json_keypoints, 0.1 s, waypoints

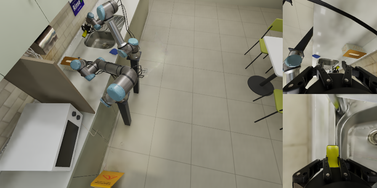R 716 -497 77, 53 1 -85, -85 -1 -53, 34. L 346 147 278, 23 -67 -71, 95 33 0, 71. Camera -353 928 1293, 10 -47 -87, -98 -21 0
{"right": {"points": [652.2, -498.5, 178.6, 738.4, -497.0, 91.0, 693.0, -497.7, 62.6]}, "left": {"points": [318.2, 227.2, 362.9, 388.9, 162.0, 278.1, 303.1, 132.4, 277.9]}}

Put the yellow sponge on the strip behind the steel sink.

{"right": {"points": [667.0, -497.9, 157.2, 738.5, -497.4, 60.3, 721.5, -497.6, 49.8]}, "left": {"points": [318.7, 228.1, 363.2, 388.9, 162.5, 278.3, 303.3, 133.4, 278.2]}}
